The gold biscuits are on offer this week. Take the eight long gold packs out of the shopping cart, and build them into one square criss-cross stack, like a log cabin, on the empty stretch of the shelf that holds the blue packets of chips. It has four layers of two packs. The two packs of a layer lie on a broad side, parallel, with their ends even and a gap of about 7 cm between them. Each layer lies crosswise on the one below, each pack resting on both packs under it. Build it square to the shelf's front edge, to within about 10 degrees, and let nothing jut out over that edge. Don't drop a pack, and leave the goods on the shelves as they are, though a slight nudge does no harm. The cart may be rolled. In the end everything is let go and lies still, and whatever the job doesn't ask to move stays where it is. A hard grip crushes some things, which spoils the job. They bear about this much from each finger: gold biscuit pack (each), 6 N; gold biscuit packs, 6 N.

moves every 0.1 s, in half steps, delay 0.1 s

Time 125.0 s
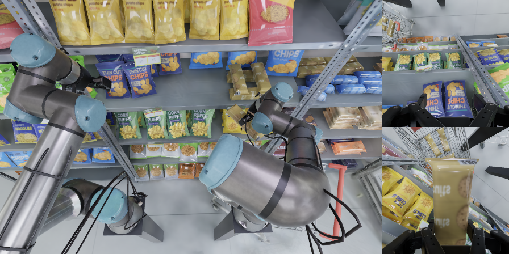C558 R567710395482595525419500442060 L417644379501589546400500501088

R362398611500536500500
R372438610500542500500
R380470610500548500500
R395508605500556500500
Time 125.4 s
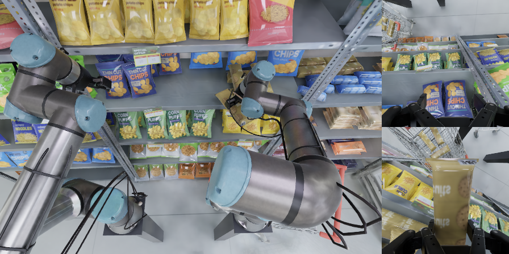C558 R552699408487595527411500455060 L417644379501589546400500501088

R405538601500560502500
R417556594500560502500
R428568586500558502500
R440566575500550500500
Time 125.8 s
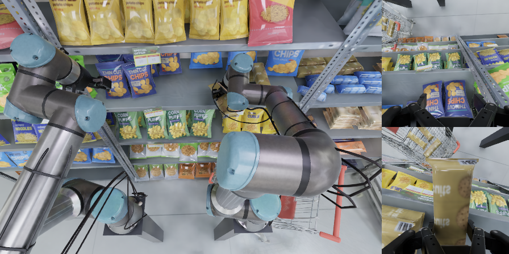C558 R541703420493595530402500479060 L417644379501589546400500501088

R453562564500542500500
R465550548500528500500
R476540535500518500500
R487528521500510500500
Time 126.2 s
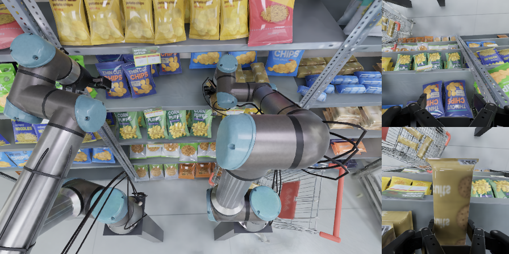C558 R536710428498595531400500495060 L417644379501589546400500501088

R491520514
R496514508
R496508504
R498506502
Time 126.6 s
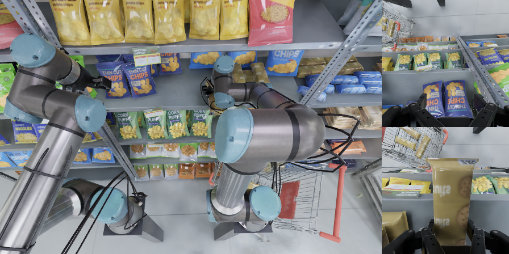C558 R535712429499595531400500497060 L417644379501589546400500501088

R498504502
hold
hold
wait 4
R500500498500500500512
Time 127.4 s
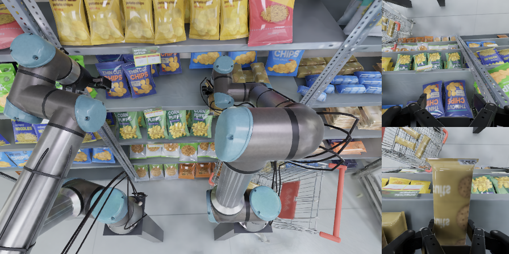C558 R535712429499595531400500497060 L417644379501589546400500501088

R500502498500500500512
R500500500508500500512
R500498500518500501512
R500494500538500502508
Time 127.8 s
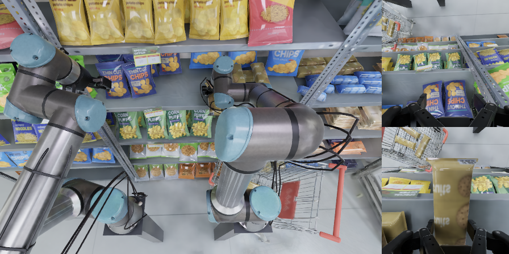C558 R535712430499595532400500497072 L417644379501589546400500501088

R500488502556500501500
R500484502572500502500
R502480502582500502500
R502476502586500502500
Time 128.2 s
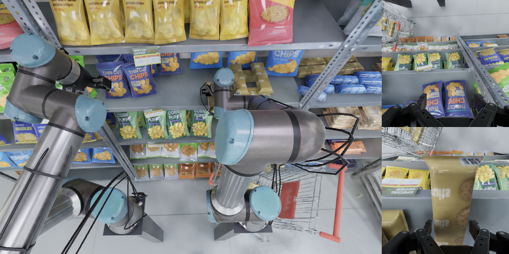C558 R534711430498584554400500497072 L417644379501589546400500501088

R502478498586500502500
R502476496584500502500
R502476496582500504500
R502480494570500504500
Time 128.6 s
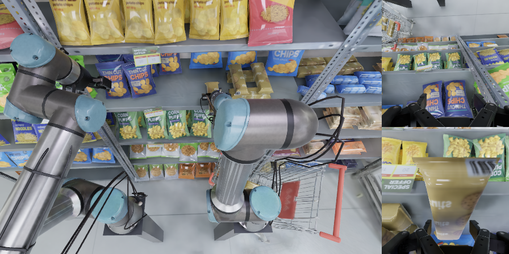C558 R534709431497560580400500497072 L417644379501589546400500501088

R500484494558500503500
R500490494540500502500
R500494494524500501500
R502498496514500501500
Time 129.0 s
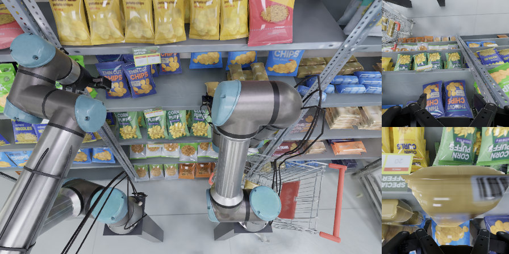C558 R534707431497540592400500496072 L417644379501589546400500501088

R502498498506500500500
hold
hold
hold
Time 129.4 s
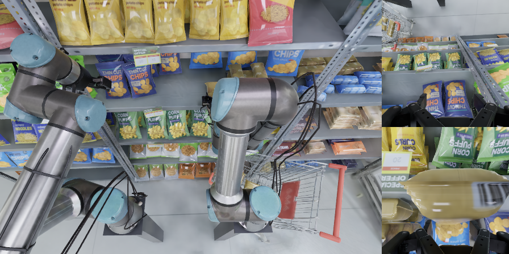C558 R534707431496537593400500496072 L417644379501589546400500501088

hold
R500504500
R500506500
R500508500
R500508500
R500506500500500500493
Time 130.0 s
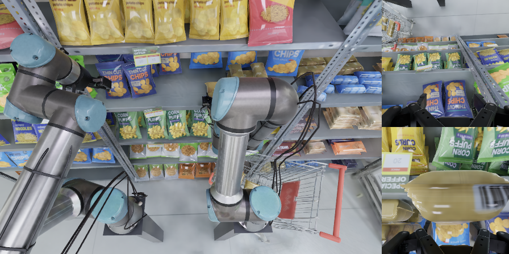C558 R535707431497538593400500496072 L417644379501589546400500501088

R500502500500500500493
R500502500500500500487
R500502500500500500487
R500502500500500500489
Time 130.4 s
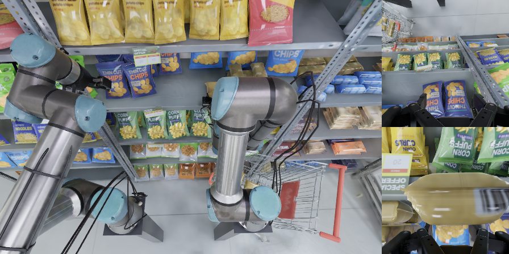C558 R535708431497537593400500496065 L417644379501589546400500501088

R500500500500500500494
hold
hold
hold
